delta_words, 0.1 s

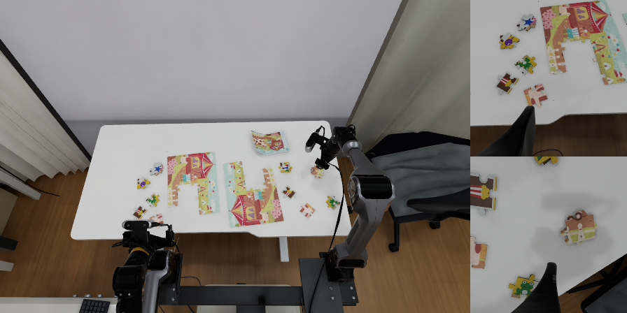R 341 967 538, -1 99 13, 55 -10 83, 74. L -285 871 228, -4 70 72, 100 3 2, 100. Camera 1144, -2 87 50, 100 2 0

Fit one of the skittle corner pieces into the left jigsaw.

R right 11 down 39 away 17 tipnear 3 ccw 5 tipright 1 close 1
